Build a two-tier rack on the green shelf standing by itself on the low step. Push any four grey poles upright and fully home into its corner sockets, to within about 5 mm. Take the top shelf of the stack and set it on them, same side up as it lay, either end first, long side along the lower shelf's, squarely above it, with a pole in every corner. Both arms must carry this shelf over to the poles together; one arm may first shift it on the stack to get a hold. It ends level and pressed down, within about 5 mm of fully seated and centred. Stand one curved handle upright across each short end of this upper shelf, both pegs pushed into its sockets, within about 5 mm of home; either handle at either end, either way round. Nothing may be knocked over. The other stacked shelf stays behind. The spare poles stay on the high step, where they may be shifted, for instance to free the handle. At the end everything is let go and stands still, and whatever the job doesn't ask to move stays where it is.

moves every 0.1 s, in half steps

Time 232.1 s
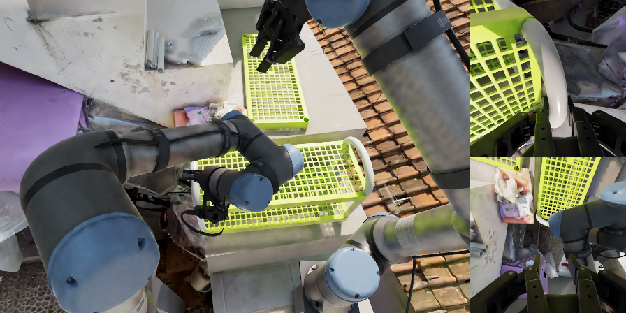C555 R513588369454589496528510405041 L470674356448567554416448484024

L500504500
L500506500
L500504500
L500506500
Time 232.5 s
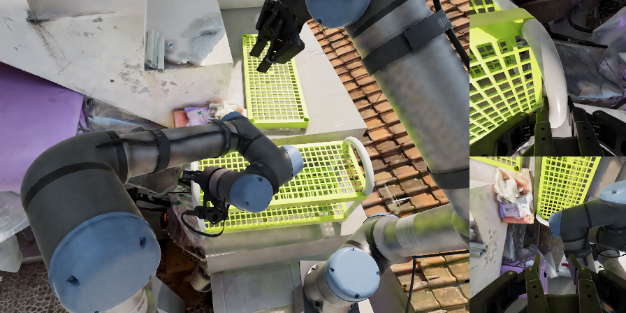C555 R513588369454589496528510405041 L470675356448567554416448484024

L500506500
L499506502
L499506502
L500504500
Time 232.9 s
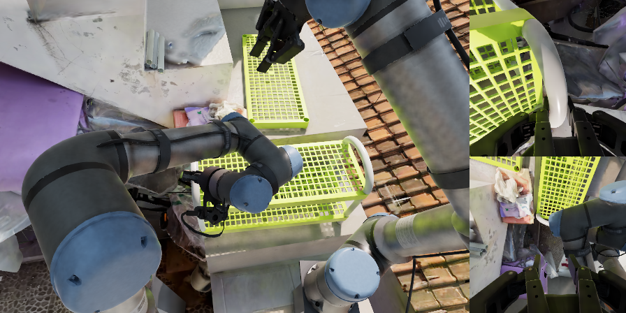C555 R513588369454589496528510405041 L469675356448567554416448484024

L500506500
L500500500
hold
L500498500
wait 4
L500498500500500500518
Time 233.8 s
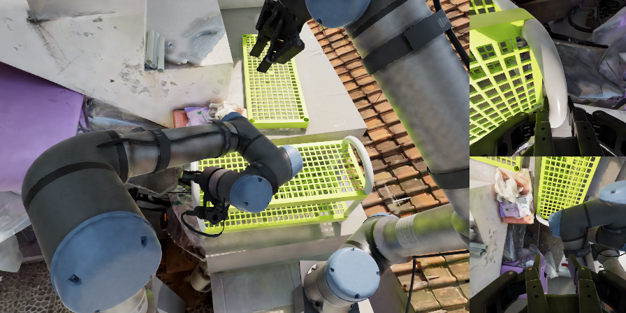C555 R513588369454589496528510405041 L469675356448567554416448484024

L500500500500500500518
L500500500500500500518
L500500500500500500511
hold
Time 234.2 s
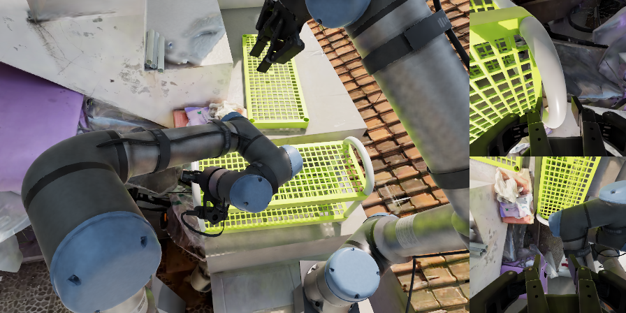C555 R513588369454589496528510405041 L469675356448567554416448484042

hold
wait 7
L521474477
L543448457
L558428440
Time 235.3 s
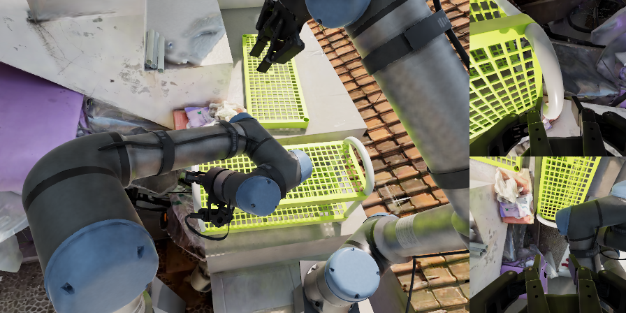C555 R513588369454589496528510405041 L474669352448567554416448484042

L558428440
L537454460
L517482484
hold
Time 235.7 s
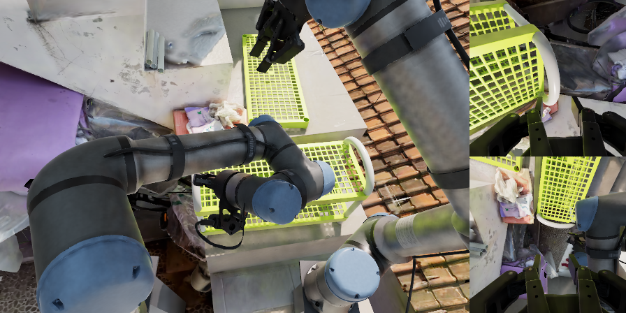C555 R513588369454589496528510405041 L480662345448567554416448484042

hold
hold
hold
hold
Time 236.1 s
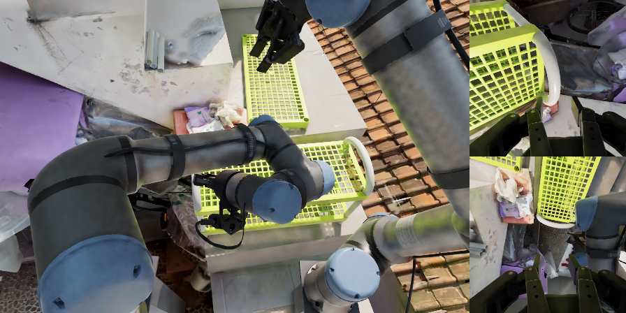C555 R513588369454589496528510405041 L480662346448567554416448484042

hold
hold
hold
hold
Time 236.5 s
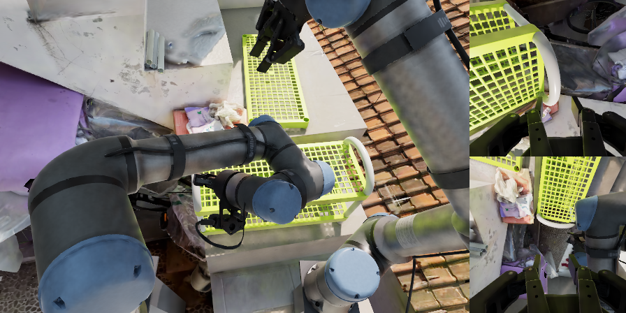C555 R513588369454589496528510405041 L480662346448567554416448484042

hold
hold
hold
hold
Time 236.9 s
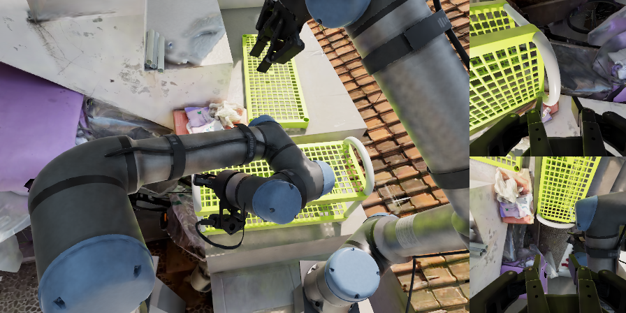C555 R513588369454589496528510405041 L480662346448567554416448484042

done
